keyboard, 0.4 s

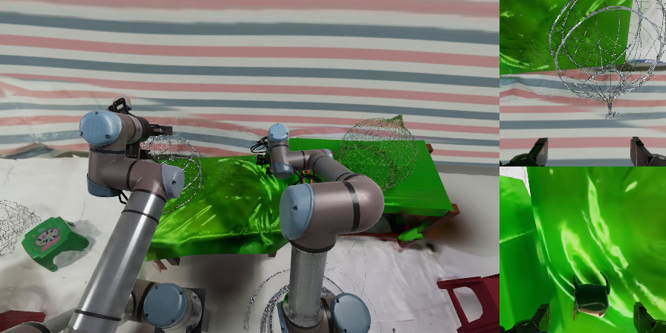R 112 1027 697, 0 98 18, -100 0 5, 88. L -310 651 588, 3 75 67, -100 0 5, 87. Camera 1076, 1 83 56, 100 -1 0

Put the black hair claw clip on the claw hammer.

R> f25 w4
